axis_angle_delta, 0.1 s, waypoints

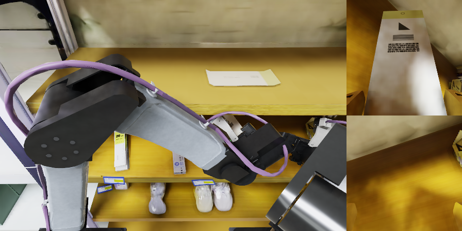R 242 -346 80, 92 -7 -39, -18 -95 -24, 92. L 227 -162 102, 85 -22 -47, 20 -70 69, 73. Camera -155 6 526, 76 1 -65, 0 -100 -1

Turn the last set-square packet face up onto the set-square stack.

right position: 1.0 6.0 1.0; rotation: 0.95 -0.14 -0.28 17.7; gripper: 9.3
left position: -0.5 1.5 1.5; rotation: -0.92 0.23 -0.31 21.1; gripper: 6.6
